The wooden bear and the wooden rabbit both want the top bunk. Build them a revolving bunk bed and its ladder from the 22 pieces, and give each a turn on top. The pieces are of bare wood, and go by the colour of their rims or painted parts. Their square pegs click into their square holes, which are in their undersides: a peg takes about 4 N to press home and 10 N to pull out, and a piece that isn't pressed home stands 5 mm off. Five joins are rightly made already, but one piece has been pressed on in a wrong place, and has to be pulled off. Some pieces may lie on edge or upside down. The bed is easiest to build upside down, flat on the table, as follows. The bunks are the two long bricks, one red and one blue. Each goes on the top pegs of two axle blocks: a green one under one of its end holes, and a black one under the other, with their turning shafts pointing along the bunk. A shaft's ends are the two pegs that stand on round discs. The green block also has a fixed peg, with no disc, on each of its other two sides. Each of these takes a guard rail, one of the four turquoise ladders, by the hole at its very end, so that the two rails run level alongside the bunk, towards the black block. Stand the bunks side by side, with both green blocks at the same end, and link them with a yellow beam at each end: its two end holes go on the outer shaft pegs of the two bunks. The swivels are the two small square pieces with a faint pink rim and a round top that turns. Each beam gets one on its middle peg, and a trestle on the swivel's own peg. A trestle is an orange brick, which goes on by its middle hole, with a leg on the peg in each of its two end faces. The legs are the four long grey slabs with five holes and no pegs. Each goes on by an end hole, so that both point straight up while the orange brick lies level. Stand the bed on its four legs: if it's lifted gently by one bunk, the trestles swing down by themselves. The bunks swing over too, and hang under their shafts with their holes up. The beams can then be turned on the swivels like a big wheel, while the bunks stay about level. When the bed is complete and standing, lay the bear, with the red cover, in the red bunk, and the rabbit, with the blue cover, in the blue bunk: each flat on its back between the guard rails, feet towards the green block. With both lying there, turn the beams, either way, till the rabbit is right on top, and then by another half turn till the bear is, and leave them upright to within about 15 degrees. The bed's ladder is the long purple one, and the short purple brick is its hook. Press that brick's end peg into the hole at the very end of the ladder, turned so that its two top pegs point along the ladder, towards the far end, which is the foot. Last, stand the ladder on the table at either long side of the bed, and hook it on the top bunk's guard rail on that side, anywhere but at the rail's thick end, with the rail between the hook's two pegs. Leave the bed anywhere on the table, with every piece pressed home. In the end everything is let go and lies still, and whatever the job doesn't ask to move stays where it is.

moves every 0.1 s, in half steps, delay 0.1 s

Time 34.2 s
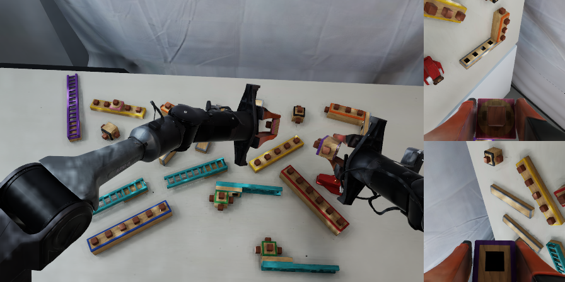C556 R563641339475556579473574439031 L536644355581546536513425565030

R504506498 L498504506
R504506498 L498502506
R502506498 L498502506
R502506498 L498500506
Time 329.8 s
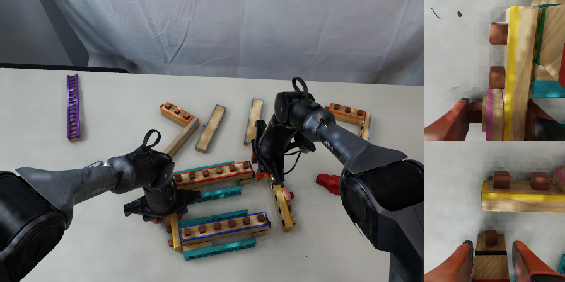C556 R531678348482598497516500401029 L476688321502600499598498519042

hold
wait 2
R494508502502496500500
R490516502504494498500
R490526502506494498500
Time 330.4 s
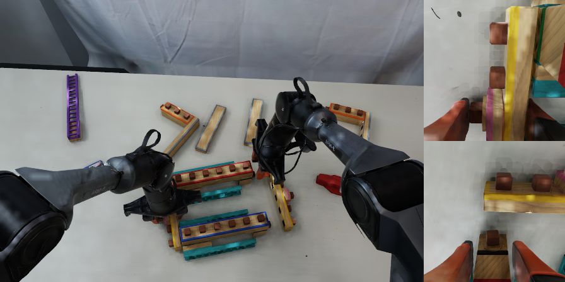C556 R531678349482598499517502401029 L476688321502600499598498519042

R490534498506496500500
R490534496
R492532496
R490528496502500500500
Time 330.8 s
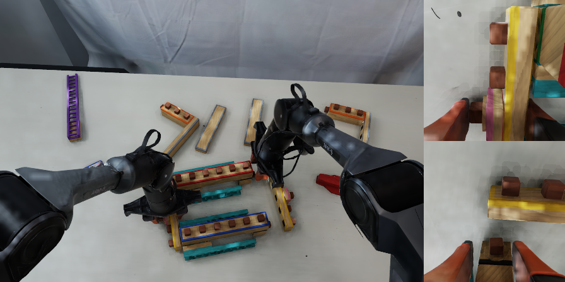C556 R531682349482598502518505402029 L476688321502600499598498519042

R490530494
R490530494
R490528494
R492526494
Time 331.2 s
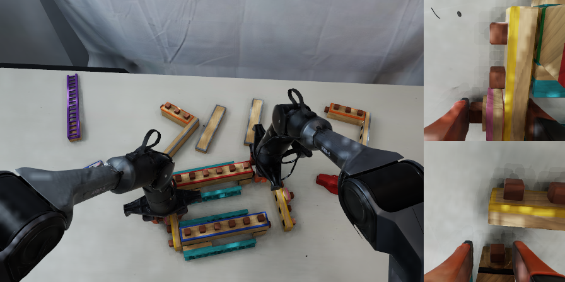C556 R530684350482598504518507402029 L476688321502600499598498519042

R494522494
R494518494
R494516494496498500470
R494514494496498500470
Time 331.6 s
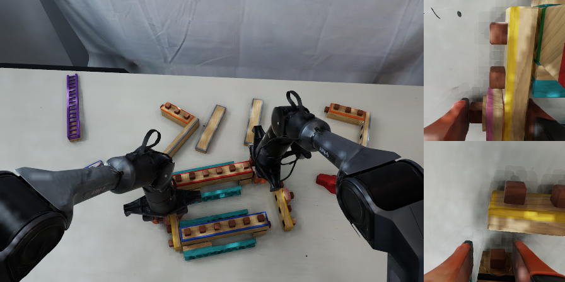C556 R530686349483598504518507402015 L476688321502600499598498519042

R494510494498500500485
R492508494
R492506496
R492504496
R492504496
R492504496
R492504496
R492504496
R492504496
R492504496
R492504496
R492504496
R494506496494500500500
R496506498490500498500
R496506496484500499500
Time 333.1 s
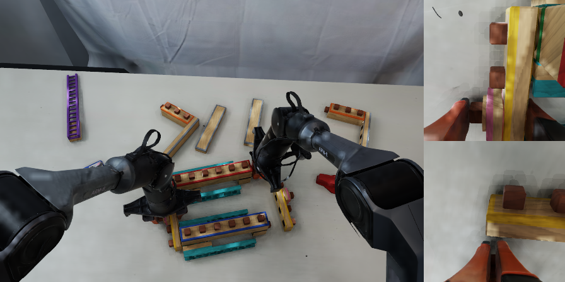C556 R531687350483599503519506402000 L476688321502600499598498519042

R496502494484500499500
R496500490484500499500
R496500490484500499500
R496500490486500499500
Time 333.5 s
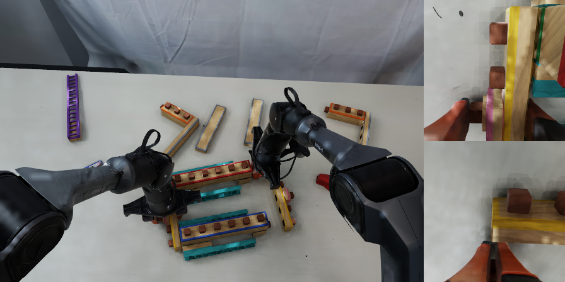C556 R531688350484599496519499402000 L476688321502600499598498519042

R496500490490500498500
R496500490494500498530
R496500490494500500530
R498488492496500500520
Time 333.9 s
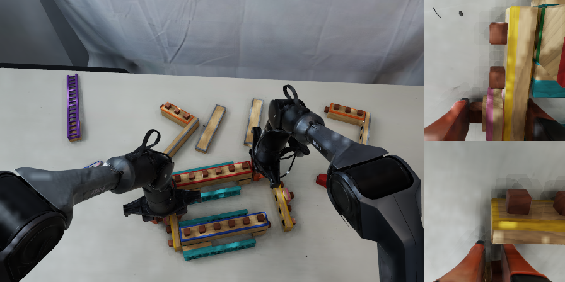C556 R531688350485599493519496402026 L476688321502600499598498519042

R498476494
R500462496500500500500
R502450498504500502500
R504440502508502502500
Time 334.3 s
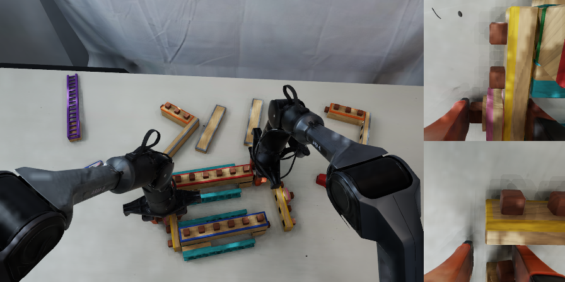C556 R531687349485599492519495402029 L476688320502600499598498518042

R506436504510502504500
R514448503508502502500
R520458501506502500500
R522470501
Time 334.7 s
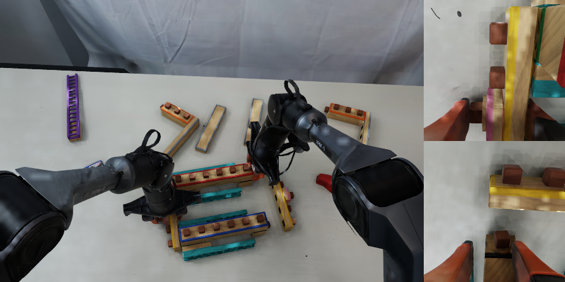C556 R529681349483598496520499402029 L476688320502600499598498518042

R520476501
R520480503
R520482503
R520482503
R520482503
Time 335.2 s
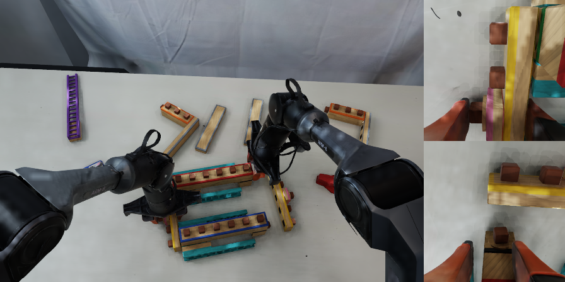C556 R529680349483598496520500402029 L476688320502600499598498518042

R518484503
R514490503
R510496502
R506500502
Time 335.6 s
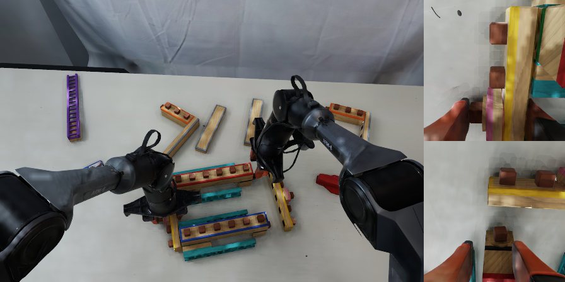C556 R530677349483598497519500402029 L476688320502600499598498518042

hold
hold
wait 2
R498512492504502500500
R495522484506504500500
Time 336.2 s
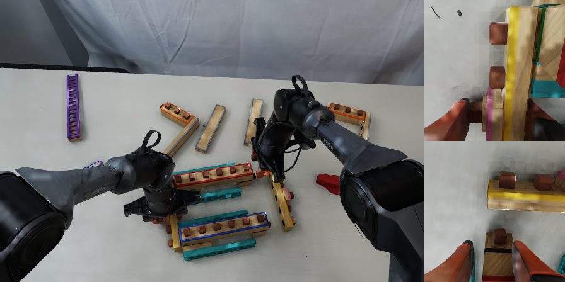C556 R531678348483599497519500402029 L476688320502600499598498518042

R492532490512504501495
R488530503516502503495
R486520509514500503500
R486516509512500503500
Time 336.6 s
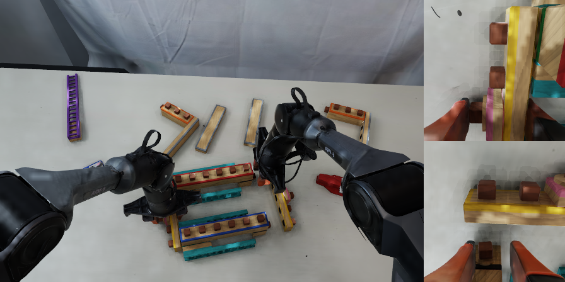C556 R532683345484599499516502401025 L476688320502600499598498518042

R484514509512500503500
R484514507510498504500
R484512507510498504500
R484512507508498504500
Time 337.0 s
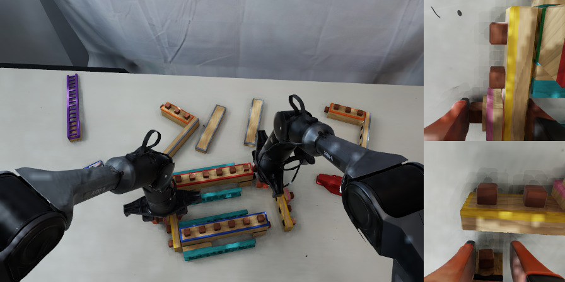C556 R532686346484599503516506402025 L476688320502600499598498518042

R482514507506498504500
R482512507
R486510507
R488510505
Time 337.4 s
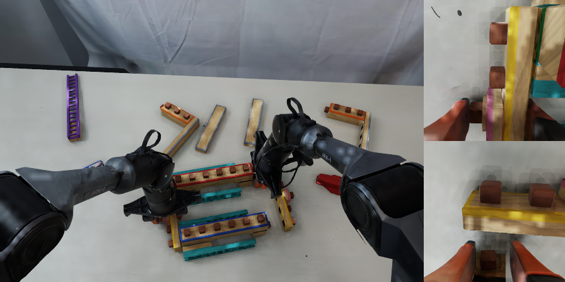C556 R531686346483598505516508402025 L476688320502600499598498519042

R488510503
R488510503
R490510502
R492508502
R496506500
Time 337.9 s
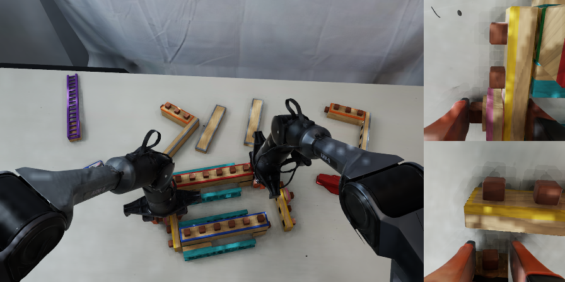C556 R530687346483598506517509402025 L476688320502600499598498519042

hold
hold
hold
hold
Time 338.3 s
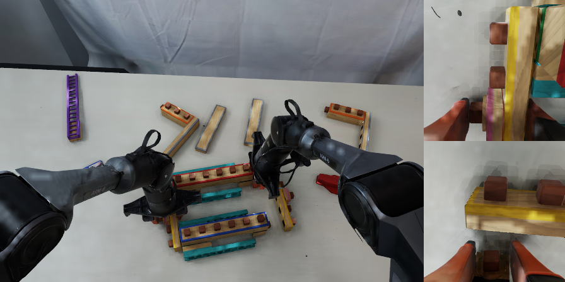C556 R530687347482598506517509402025 L476688320502600499598498519042

R498502500500500500493
R496502500500500500493
R496502500498500500486
R498502498498500500489
R498500498498500500495
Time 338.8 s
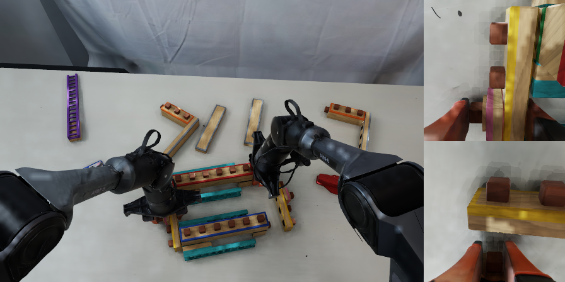C556 R530687347482598507517510402013 L476688321502600499598498519042

R496500498498500500495
R496500498498500500495
hold
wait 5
R498500498494500498490
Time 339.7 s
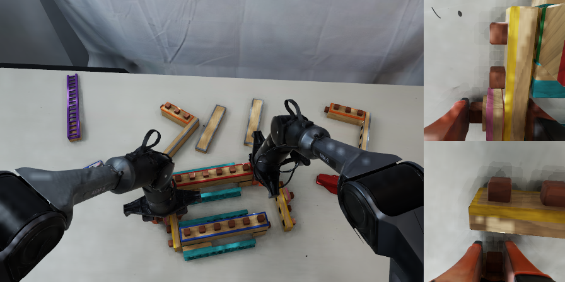C556 R530687347482598507517510402013 L476688321502600499598498519042

R498500498488500499490
R500500498484500497504
R500502496480502497500
R500502494480502497490
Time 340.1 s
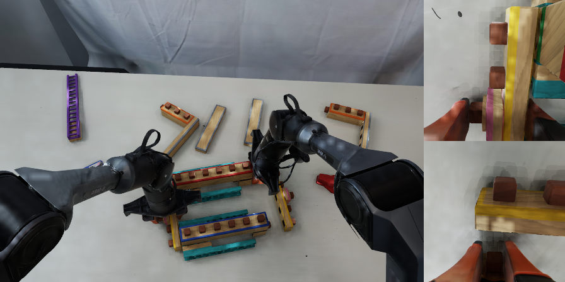C556 R529687348483599500518503402013 L476688321502600499598498519042

R502502492480504495490
R502504490486504497504
R502504490490504496500 L500502498
R502506490494504496490 L500504498
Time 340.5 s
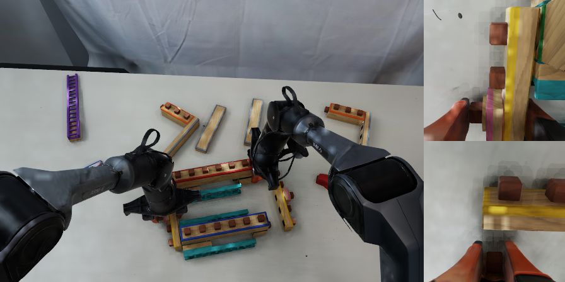C556 R529687348484598494519497402013 L476687321502600500598498519042

R502506490494504498490 L500504496
R502506490496504498518 L500504496
R504506490496504498518 L500504498
R506494492496504498512 L500504498
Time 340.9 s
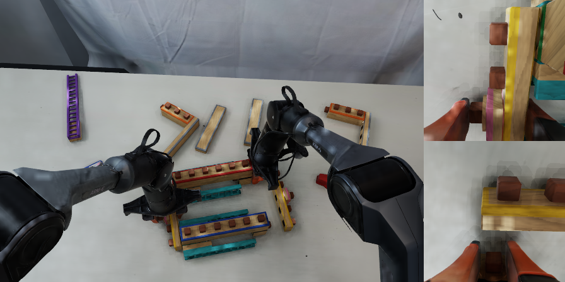C556 R529688348484598492516495401028 L476688321502600499598498520042

R508480498
R510466500502498500500
R512454505506496500500
R512444509512496501500
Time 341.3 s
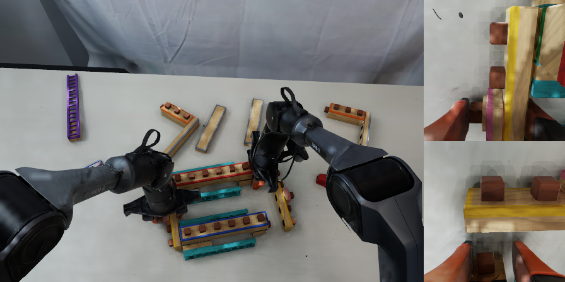C556 R530687346485598490515492402029 L476688321502600499598498519042

R515438511516498503500
R514446509516498501500
R514458509514498501500
R515470511510498500500
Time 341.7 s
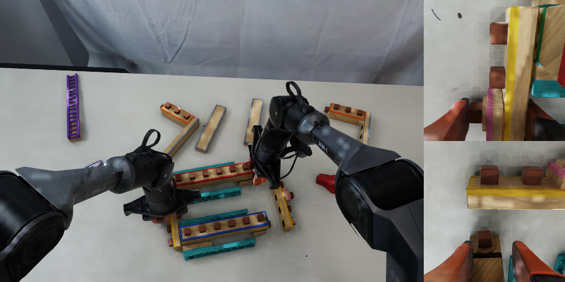C556 R529681346484598493516496401029 L476688321502600499598498519042

R515478513510498500500
R513480515510498500500
R513480515510498500500
R513482515510498500500
R515482515510498500500
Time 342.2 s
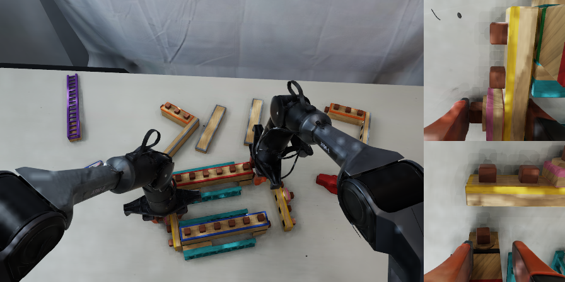C556 R530679345484598494516497401029 L476688321502600499598498519042

R511486512508498500500
R508492508
R508496506
R504498504
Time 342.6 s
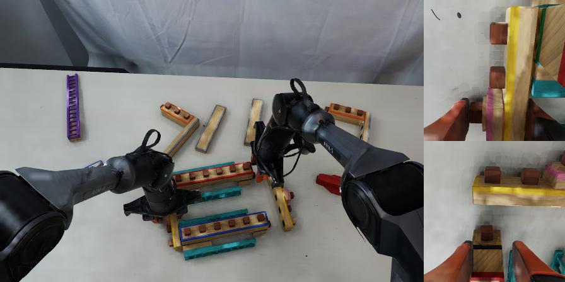C556 R530677346484599496517499401029 L476688321502600499598498519042

R502500502
hold
hold
R515480477502486500527
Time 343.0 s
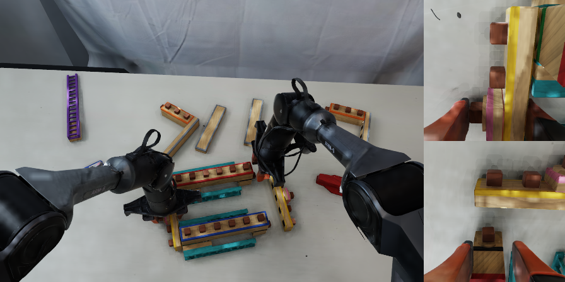C556 R531677347484599497517500401029 L476688321502600499598498519042

R528460453504470498527
R545444424506450496514
R552436407508436494500
R554448405506428492500
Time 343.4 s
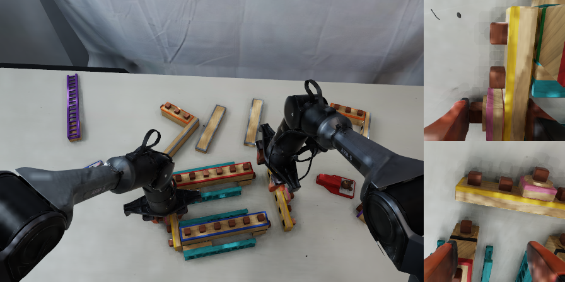C556 R537669337486599498539504408055 L476688321502600499598498519042

R552458407504424492500
R546474420502424492500
R541484430502424492500
R532496452500424492500
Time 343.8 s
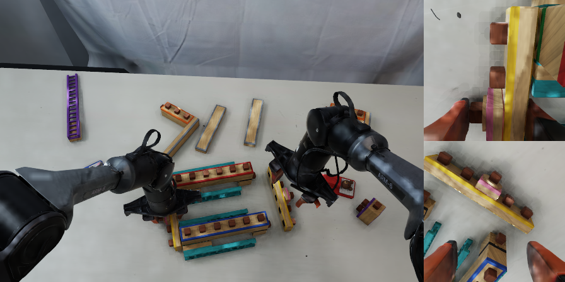C556 R544663325490599497570505429055 L476688321502600499598498519042

R527504469500424492500
R518514495498424492500
R511522514498424494500
R500534536496428494500
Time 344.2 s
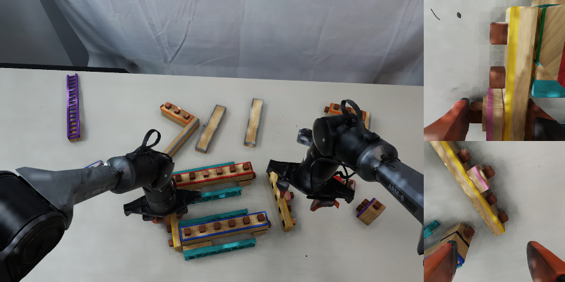C556 R548664322496600496595503470055 L476688321502600499598498519042

R491542554496434494500
R487546557496446496500
R486544551498454496500
R486540541498464498500
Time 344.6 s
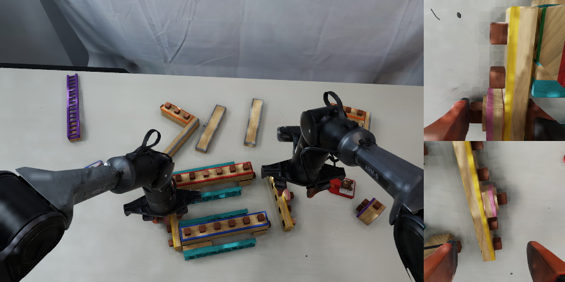C556 R547670330499600493600501499055 L476688321502600499598498519042

R488536535498472498500
R489532523500482498500
R491530514500490500500
R490520508
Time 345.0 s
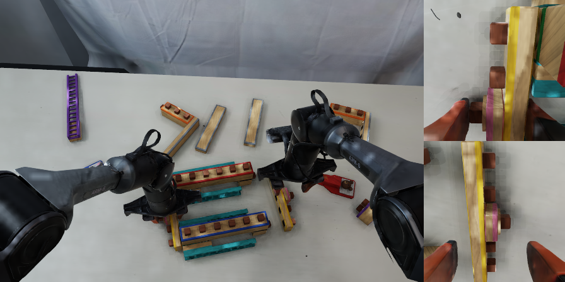C556 R546675334502600492599500513055 L476688321502600499598498519042

R492514504
R492510502
R492508502
R492508500
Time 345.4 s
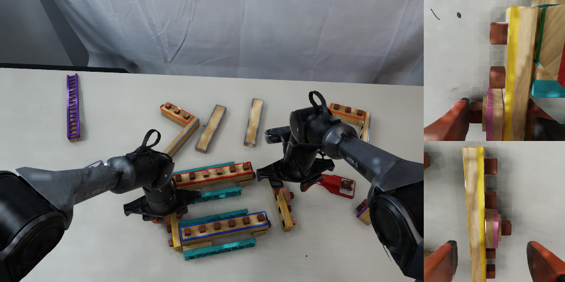C556 R546676334501600492599500514055 L476688321502600499598498519042

R494508500
R494506502
R494502502
R496500504
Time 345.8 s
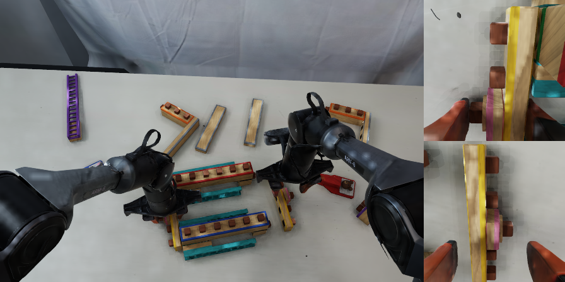C556 R546678334502600491599499514055 L476688321502600499598498519042

R498500502
R498500502
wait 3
R498516498
R498530498502498500500
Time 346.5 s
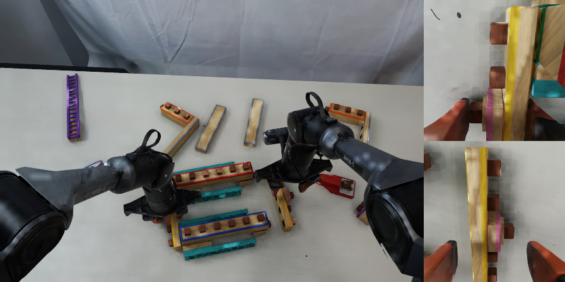C556 R545678335502600492599500515055 L476688321502600499598498519042

R498538496
R500532492
R502528490
R502526490
